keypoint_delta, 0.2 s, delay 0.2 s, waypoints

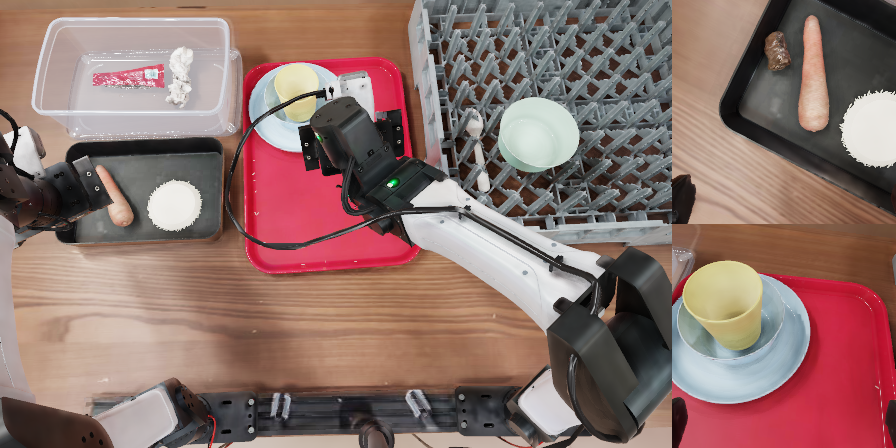R 16 627 354, -14 60 78, 98 -2 19, 96. L -375 612 220, -19 93 30, 87 1 49, 96. Camera 783, 0 95 30, 100 0 0

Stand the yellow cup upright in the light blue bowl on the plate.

R500494497495494505505497503 L500500500503501502496500497
